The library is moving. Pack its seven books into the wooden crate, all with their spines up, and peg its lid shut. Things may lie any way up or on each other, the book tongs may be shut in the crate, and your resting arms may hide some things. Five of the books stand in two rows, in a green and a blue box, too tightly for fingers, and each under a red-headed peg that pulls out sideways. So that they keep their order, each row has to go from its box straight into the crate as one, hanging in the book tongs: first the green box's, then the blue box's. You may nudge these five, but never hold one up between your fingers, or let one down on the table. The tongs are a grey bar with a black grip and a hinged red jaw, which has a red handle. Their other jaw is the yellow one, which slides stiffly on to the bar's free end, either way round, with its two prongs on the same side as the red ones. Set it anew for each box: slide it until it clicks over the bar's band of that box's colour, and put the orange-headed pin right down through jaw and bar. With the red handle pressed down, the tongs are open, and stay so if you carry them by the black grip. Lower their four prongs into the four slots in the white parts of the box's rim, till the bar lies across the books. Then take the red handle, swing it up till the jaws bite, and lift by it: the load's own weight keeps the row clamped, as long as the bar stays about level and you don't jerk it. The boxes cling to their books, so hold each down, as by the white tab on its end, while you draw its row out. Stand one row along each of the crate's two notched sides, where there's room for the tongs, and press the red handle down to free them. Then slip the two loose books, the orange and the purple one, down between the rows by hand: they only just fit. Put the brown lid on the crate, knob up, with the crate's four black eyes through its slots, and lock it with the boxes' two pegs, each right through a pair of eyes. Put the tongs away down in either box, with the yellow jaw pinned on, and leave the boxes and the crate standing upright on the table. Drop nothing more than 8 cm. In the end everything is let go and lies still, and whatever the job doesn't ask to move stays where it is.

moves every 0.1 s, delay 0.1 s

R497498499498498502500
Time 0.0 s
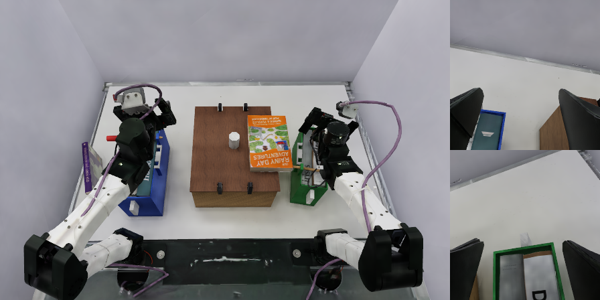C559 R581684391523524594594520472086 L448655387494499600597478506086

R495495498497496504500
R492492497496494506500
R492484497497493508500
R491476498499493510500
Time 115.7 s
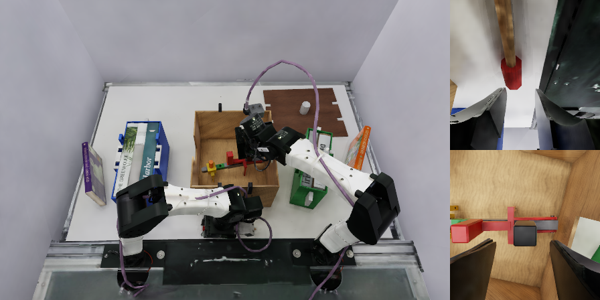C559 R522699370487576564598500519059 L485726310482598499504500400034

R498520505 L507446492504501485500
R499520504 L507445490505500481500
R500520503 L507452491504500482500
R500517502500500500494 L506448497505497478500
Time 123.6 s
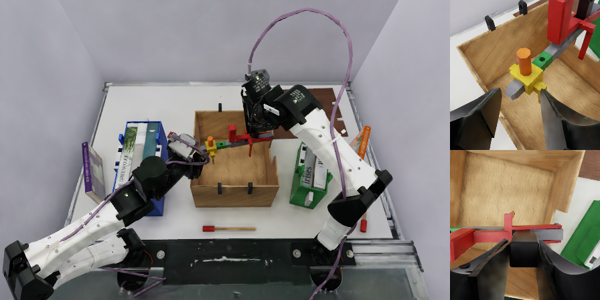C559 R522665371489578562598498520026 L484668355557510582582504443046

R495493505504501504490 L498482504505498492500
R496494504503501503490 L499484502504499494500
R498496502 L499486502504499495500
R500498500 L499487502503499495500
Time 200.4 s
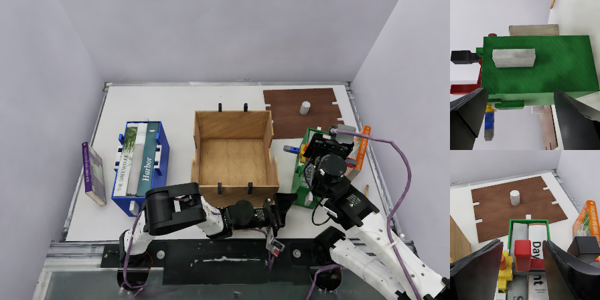C559 R574667364529509595596500471043 L557708326599506512495600496076

L509497503504502497500
L508493503503502496500
L507489502502502496500
L507487502502502495500
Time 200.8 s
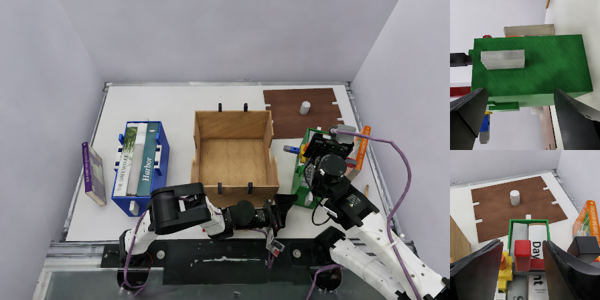C559 R574667364529509595596500471043 L558710326599506512494600497076

L507489502502502496500
L506489502502502496500
L505492502502501497500
L503496500
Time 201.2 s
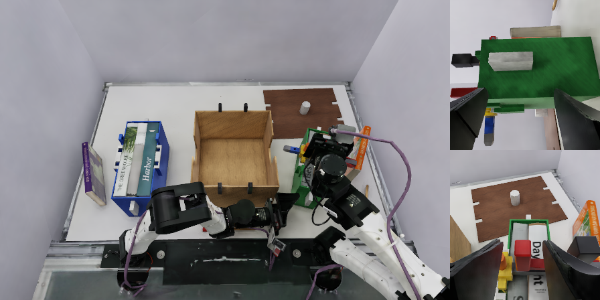C559 R574667364529509595596500471043 L559707327599502511498600499076

hold
hold
hold
hold
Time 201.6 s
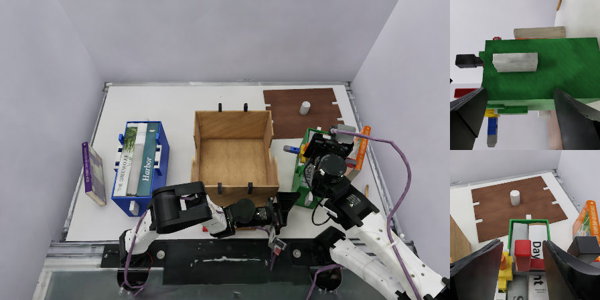C559 R574667364529509595596500471043 L559707327599502510498600500076

hold
R500508502 L509499499499500500500
R500514505 L516497499499500499500
R499515506501499500500 L519497500
R499511507502498501500 L517502501
R500505507504499502500 L513508499497499503500
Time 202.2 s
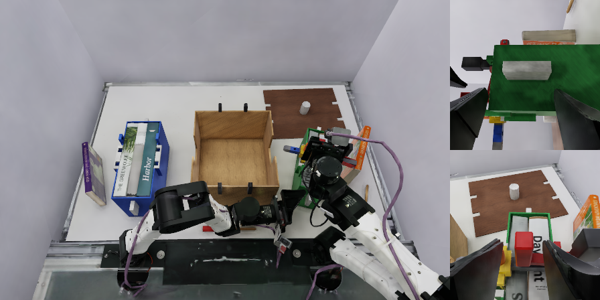C559 R573673364528511595596498472043 L564703328599497510503600501076

R500503507503499502500 L512510498497499504500
R499500506503499502500 L509510497497499504500
R500498506503499502500 L508509497497499504500
R500500505503499501500 L508509499497499503500
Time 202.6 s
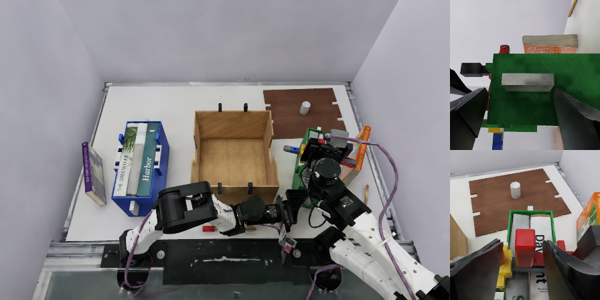C559 R574675365528510596596500472043 L568704328600498509502600501076

R501502505 L509509500497499503500
R500503505 L510510500497499503500
R500499505 L507510499497499504500
R500497504 L504509499497498503500
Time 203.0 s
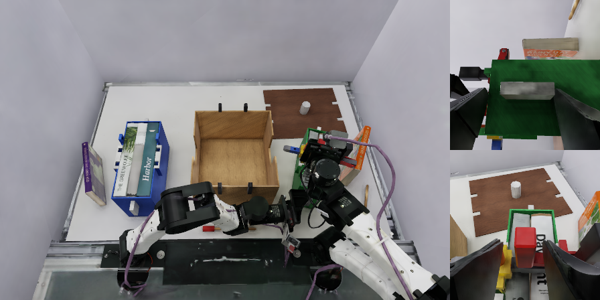C559 R574677366528510596596500472043 L570704328600498509502600501076

R500496504 L501508500497498503500
R500497503 L500508500497498503500
R501497503 L500508500497498503500
R500497503 L500507500497498503500
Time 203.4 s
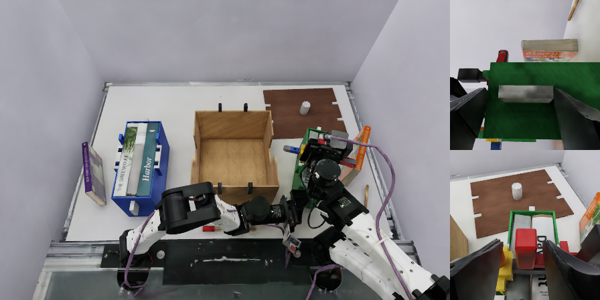C559 R574677366527509596596501473043 L571704328600498509502600501076

R501498502501500500495 L500507500497499503494
R500498501501500500495 L500505500498499502494
L501502499499500501495
hold
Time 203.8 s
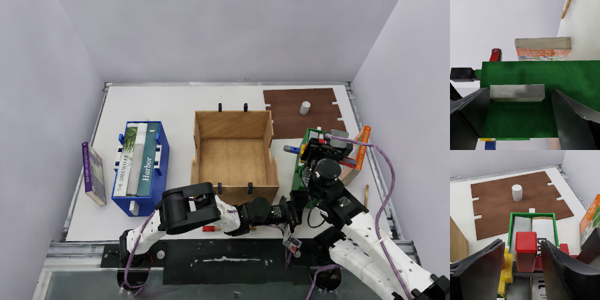C559 R574676367527508596596501473039 L570706328599501511499600498070

L501498499
L500498499
L500498499
L500497499
L500498500
L500497500
L500497500
R500501500500500500461 L500498500500500499460
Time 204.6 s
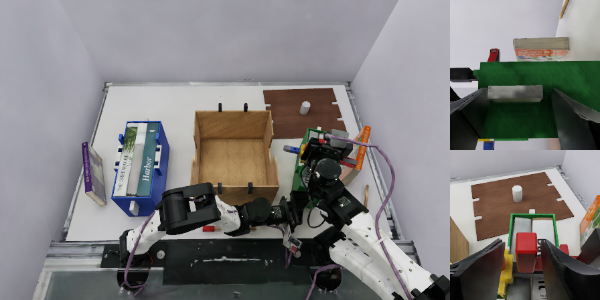C559 R574676367527508596596501473039 L571707328599502511499600498070

R500501500500500500461 L500498500500500499460
R500501500500500500475 L500498500500500499460
R500500500500500501481 L499500500500500500460
R500500500500500501481 L499500500500500500460
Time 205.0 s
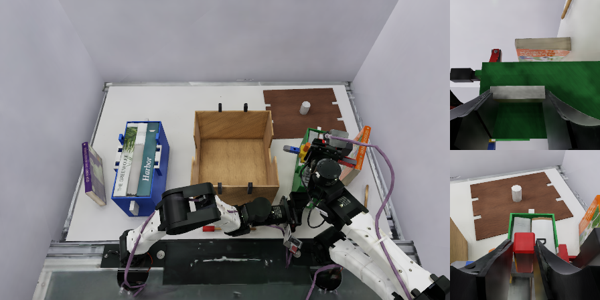C559 R574676367527508596596500473020 L571706328599501511499600498050

R500500500500500501481 L499500500500500500460
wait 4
R501498500500500503490 L499506500498500502490
R503495499501500506490 L498512500497500504490
R505493499502500509490 L498519500496500506490
R505491498502499510490 L497525500494500508490
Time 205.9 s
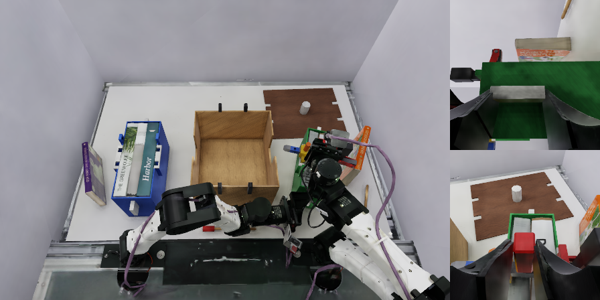C559 R574676367527508596596503473020 L571706328599501511499600498050

R505491498502499511490 L496531499493500509490
R505488498502500510490 L496537499491500511490
R504487498502500510490 L496537499491500511490
R503485498502499509490 L496536499491499511490
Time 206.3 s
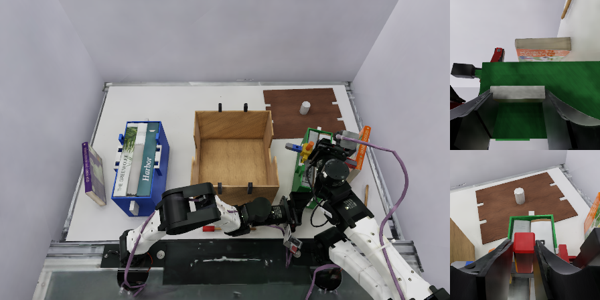C559 R577674367527508596595511472020 L571706328599501511499600498050

R501483498502499508490 L496536499491500511490
R499483499502499506490 L496536499491500511490
R497474500504499505490 L496536499491500511490
R497465500506499505490 L496536499491500511490
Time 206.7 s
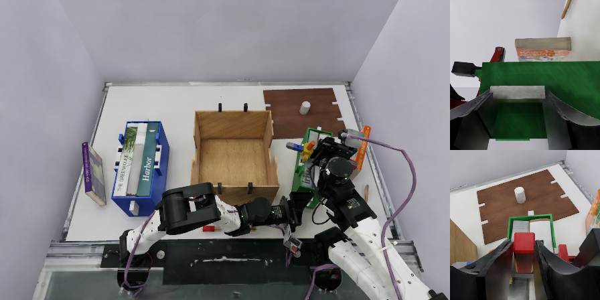C559 R578673366527510596595514472020 L571706328599501511499600498050

R497453501509499506490 L496536499491500511490
R497445501511499507490 L496536499491500511490
R497436501512499507490 L496535499492499511490
R497429500513499507490 L496534499492499510490
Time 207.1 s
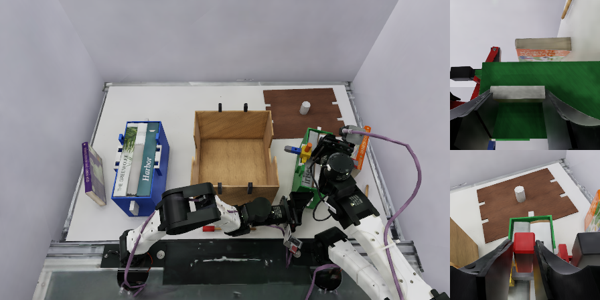C559 R577671367527514595595513471020 L571706328599501511500600498050

R498419499515499507490 L496533499492500510490
R499425499516499507490 L496533499493500510490
R500419498517500507490 L496534499493500511490
R500426498518500508490 L496534500494499511490
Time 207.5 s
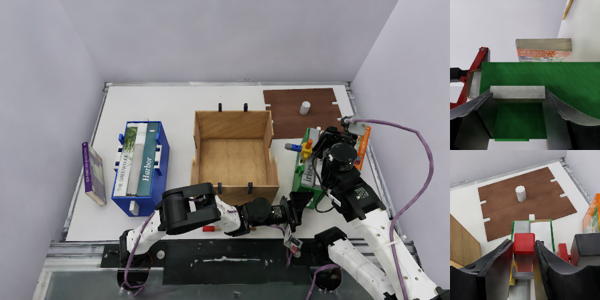C559 R577665367526517595595512472020 L571706328599500511500600497050

R501418498519500507490 L496534500494499511490
R501425498519500507490 L496534500494499511490
R501417498520501507490 L496534500494500511490
R502423498520501507490 L496534500494500512490
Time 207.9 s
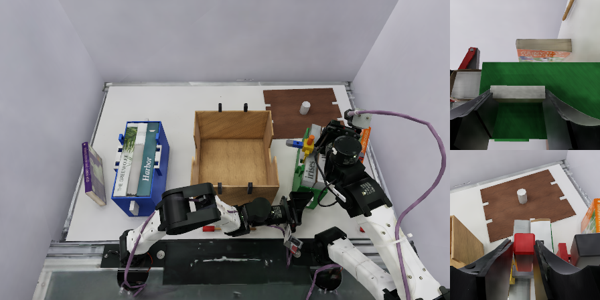C559 R576659367525518595595511472020 L571705328599500511501600496050

R502416498520501507490 L496535500494499512490
R503424497520501508490 L496535500494500512490
R502416497520501507490 L496535500494500512490
R503424496520501508490 L496535500495500512490
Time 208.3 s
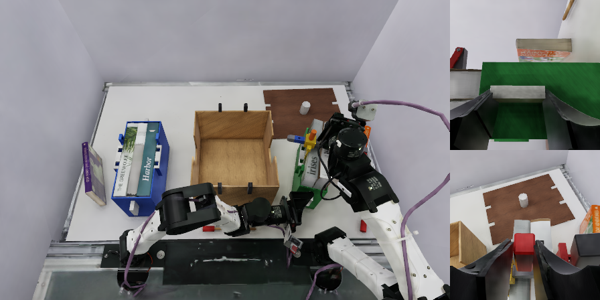C559 R576652367525519595596511473020 L571705328599500511501600496050

R503421497518501507490 L497528500496500510490
R503421496517502506490 L498522500497500508490
R503420496514501505490 L498516500499500506490
R503424496511501504490 L499510500500500504490
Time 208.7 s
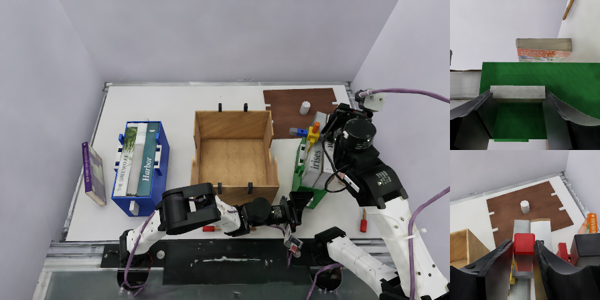C559 R576641368525517595596511473020 L571705328599500511501600496050

R504433495511502504490 L499508500501500503490
R504442494512501504490 L499506500501500503490
R504452493512501504490 L499504500502500502490
R504455493512502504490 L500503500
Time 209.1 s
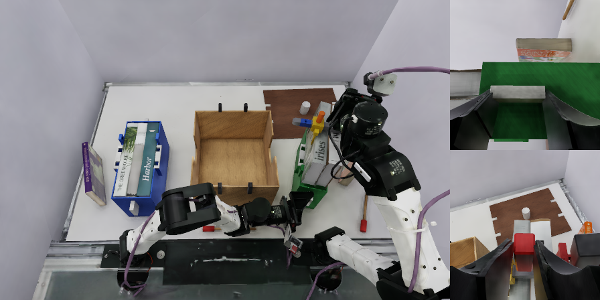C559 R576632368525518595596511473020 L571705328599500511501600496050

R503454494512501505490 L500502500
R504453495513501505490 L500501501503500501490
R505452494513502505490 L500499501503500501490
R504454494513501504490 L500499500503500501490
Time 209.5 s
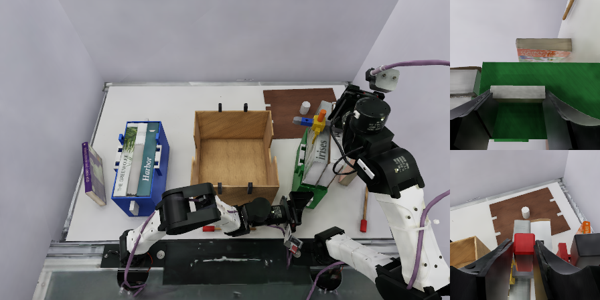C559 R576630368525519595596511473020 L571705328599500511501600496050

R504457495513501504490 L500500500503500501490
R504460495514501504490 L500500501503500501490
R504462495514501504490 L500500501503500501490
R504462495514502504490 L500500501503500501490
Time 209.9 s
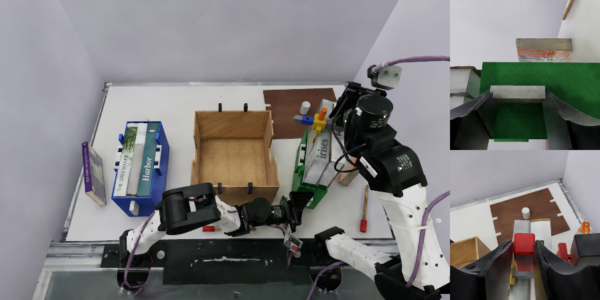C559 R576629367525519595596511473020 L571705328599500511501600496050

R504462495514502504490 L500500501503500501490
R504463495513502504490 L500500500503500501490
R504467496512502504490
R503475498510502503490
R502484500507501503490
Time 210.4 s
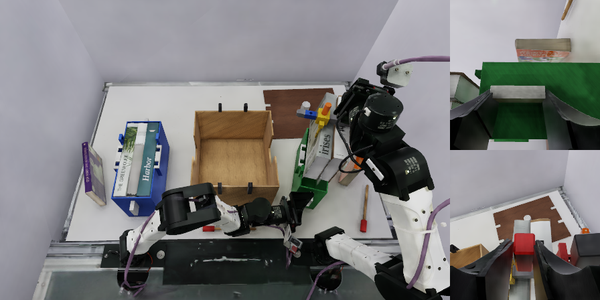C559 R577621366526512596595515472020 L571706328599500511500600497050

R500492501504500502490
R499496501 L500498501
R498498501 L500498501
L500498501
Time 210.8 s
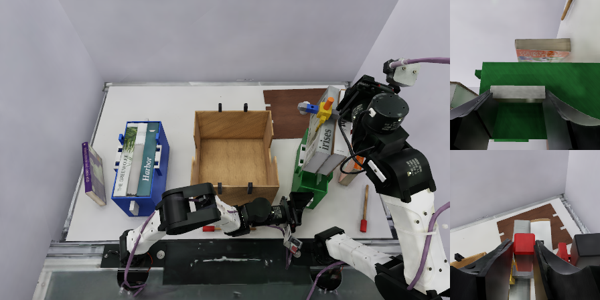C559 R577619367527509596594518472020 L571706328599500511500600497050

L500498501
L500498501
hold
R498501500
R498501500
hold
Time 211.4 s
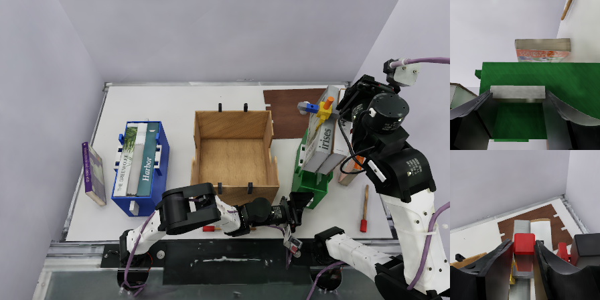C559 R577619367526509596595518473020 L571706328599501511500600497050

hold
hold
hold
hold
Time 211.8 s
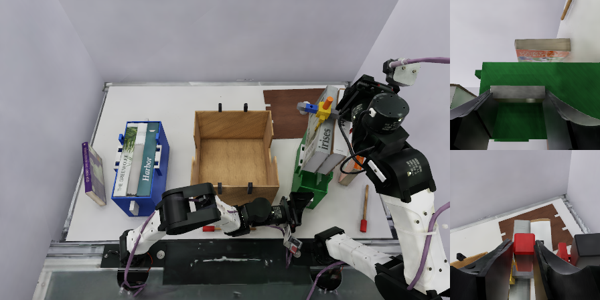C559 R577619367525509596595518473020 L571706328599501511500600497050

L500498500501500500537
L500498500501500500537
L500498500500500499535
L501484500502500493500
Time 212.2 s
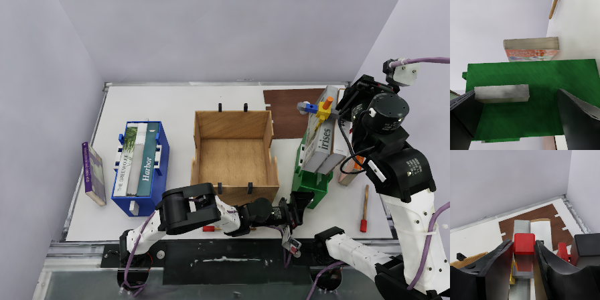C559 R577619367525509596595518473020 L570711328599507511493600497086

L501481500502500492500
L501481500502500492500
L501481500502500492500
R487496504499497499490 L495482500502500493500
R474491509499494499490 L488483499502500493500
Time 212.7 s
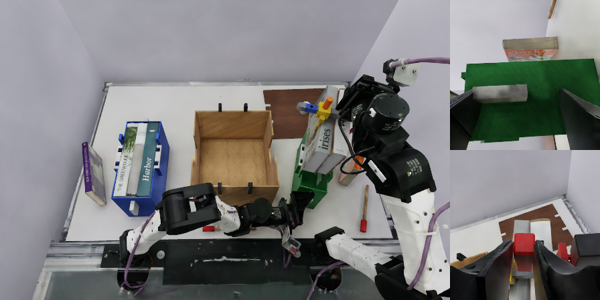C559 R577618367525509596595518473020 L570710328599506511495600497086

R462487513498491499490 L482486498501500495500
R456489517497491498490 L481484497501500495500
R469499514496495497490 L486482498501500496500
R471503511495496497490 L483483498500500496500
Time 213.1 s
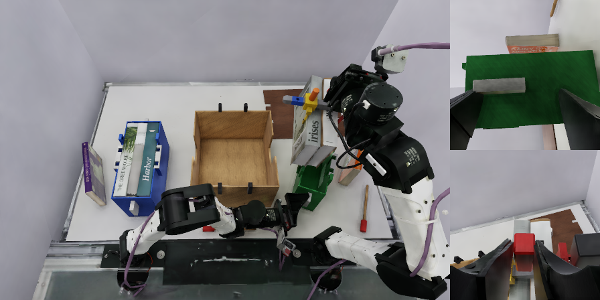C559 R562611370512507599597519487020 L565711326599504511496600498086

R470502509495497496490 L479482498500500496500
R476499507496498497490 L481476499501500494500
R469499508496497498490 L490467501501500492500
R467503508495497497490 L498461503502500490500
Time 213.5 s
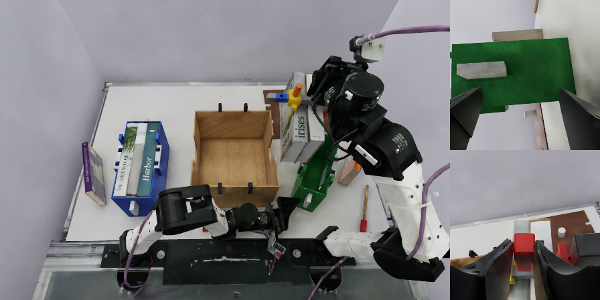C559 R553609372505508600598518494020 L559715325599509511491600497086

R474505506495499497490 L500464503502500490500
R467507505495498497490 L500468502501500491500
R468509505495499497490 L500470502501500492500
R474508504495500497490 L500472502501500493500
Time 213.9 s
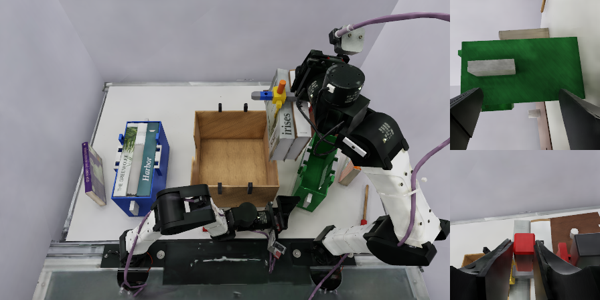C559 R542608373500510600599517498020 L560713325599507511493600497086

R474510504496500497490 L500474502501500493500
R479513503496501497490 L500481501501501495500
R482514502496502496490 L500492500
R483512502496502497490 L500502499
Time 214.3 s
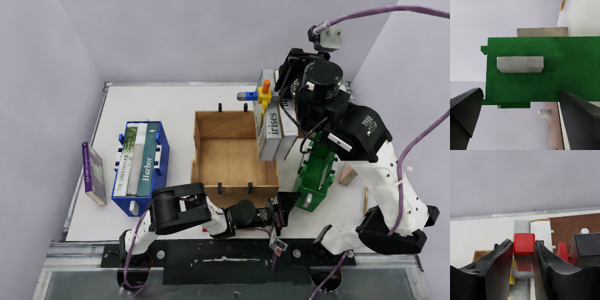C559 R533608374496511599599516502020 L560705326599500511501600499086

R487511503496502497490 L500505498
R493514502497503497490 L500505498
R497517502497503496490 L500505499
R498519502497503496490 L500505500
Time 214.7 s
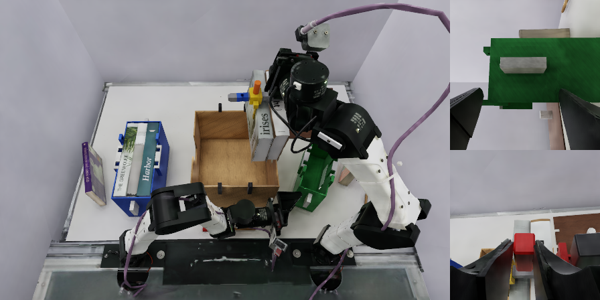C559 R529609374495512599599516503020 L560705326599500510500600499086

R498521502497503497490 L500504500
R498519501498502498490 L500504500
R499515499 L500504500
R502508498 L500504500
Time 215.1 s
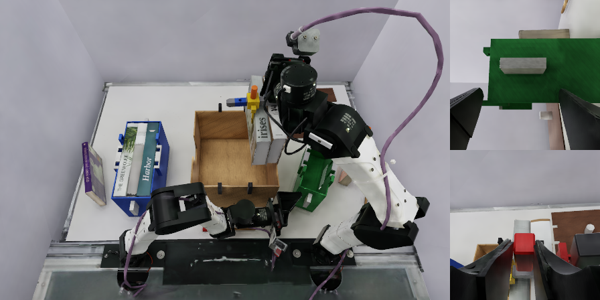C559 R527614375495515599599513503020 L560705326600500510500600499086

R504503497 L500504500
R505502498500503501490 L500504500
R506503498500503500490 L500504500
R506504498500503500490 L500503500
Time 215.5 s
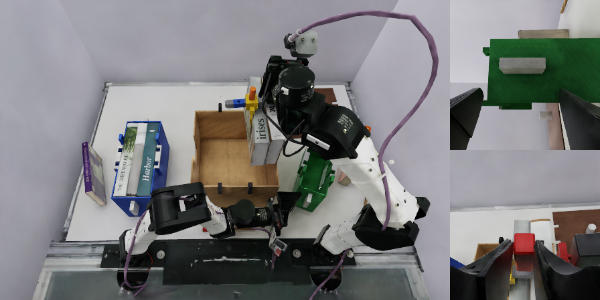C559 R527614375495514599599514503020 L560705326600500510500600499086

R505504498500503499490 L500503500
R504503499 L500502500
R502502500
R500502501
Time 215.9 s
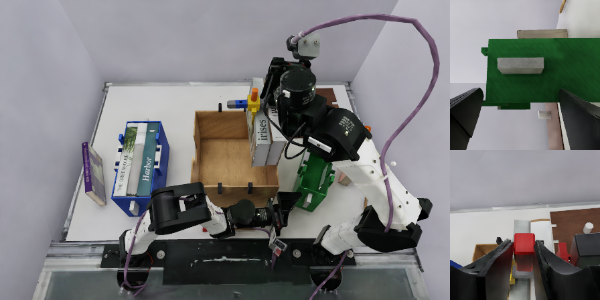C559 R529614374497514599599514501020 L560706326599501510500600499086

R499502501
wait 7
R498506501499500500490
R496512502
R495518502499500501490
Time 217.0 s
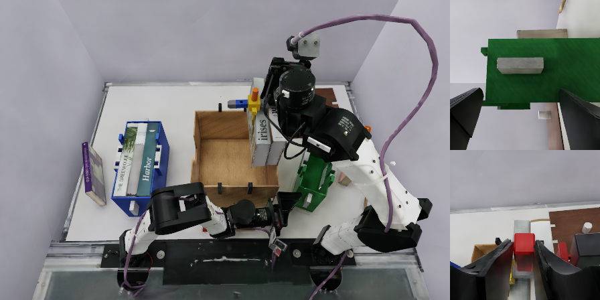C559 R528616374498514599599513500020 L560706326599501510500600499086

R496522501
R499520499
R502516498502500504490
R503515498503500505490
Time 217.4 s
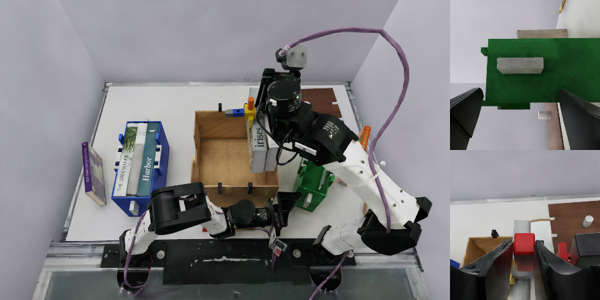C559 R527626375498518598599510500020 L560706326599501510500600499086

R503516498503500505490
R502522499503500504490
R501526500502500503490
R501529500502500503490
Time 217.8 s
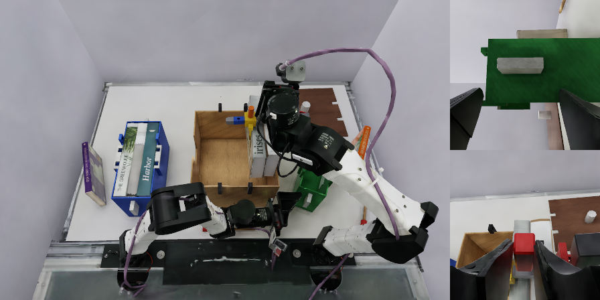C559 R527635374498517598599511500020 L560706326599501510499600499086

R501528500502500504490
R501528500503500504490
R501526500503500505490
R501526501503500504490
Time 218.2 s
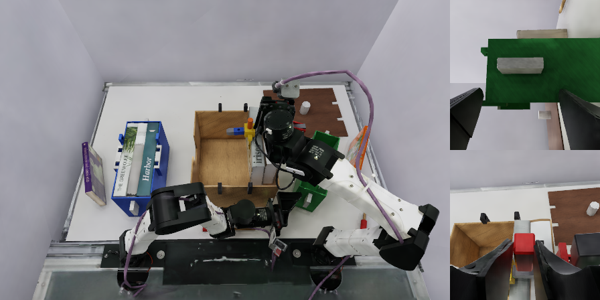C559 R528648374498518598599511500020 L560706326599501510499600499086

R501526501503500504490
R501515501503500504490
R501513501503500504490
R501510501503500504490
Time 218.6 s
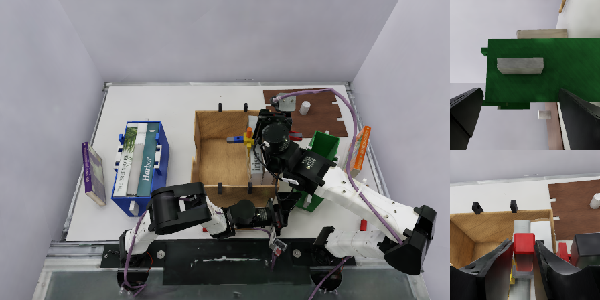C559 R528657374498518598599511500020 L560706326599501510499600499086

R501513501503500504490
R502510500502500502490
R501507501502500502490
R501504501502500503490
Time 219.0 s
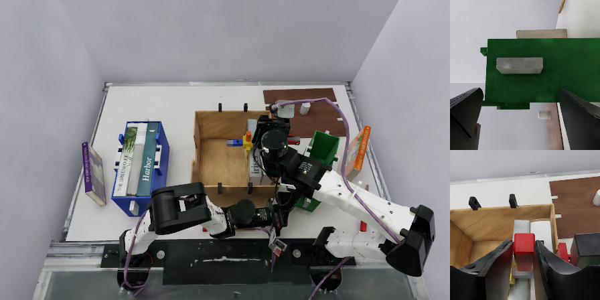C559 R528662374498517598599512500020 L560706326599501510499600499086

R501504501503500503490
R502505500
R502505500
R502504500
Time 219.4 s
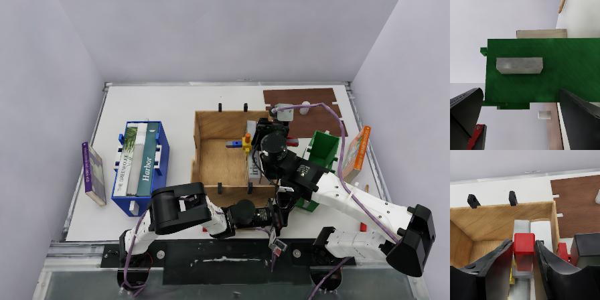C559 R528665374498516599599513500020 L560706326599501510499600499086

R502504500
R502502500
R502499500
R502496500
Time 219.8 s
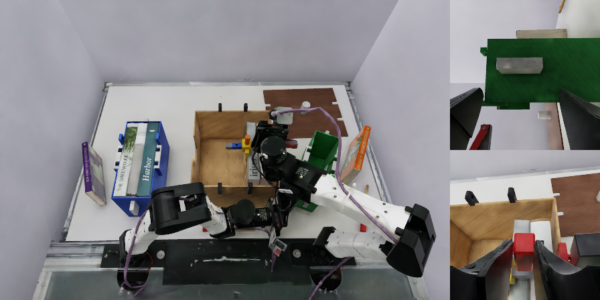C559 R528667374498516599599514500020 L560706326599501510499600499086

R502495500
R502496500
R503496500
R503497500
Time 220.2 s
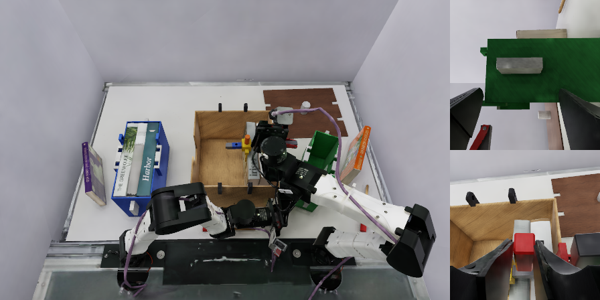C559 R528667374498515599599515500020 L560706326599501510499600499086

R502498500
hold
R499502500
R499502500
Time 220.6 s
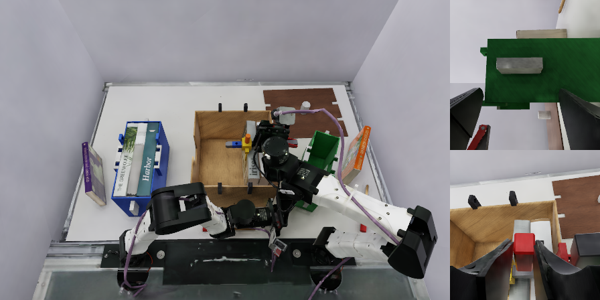C559 R528666374498514599599516500020 L560706326599501510499600499086

R499502500
hold
R500502501
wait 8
R501503500
R503505500
R505507500500501499490
R507506500
R508504501
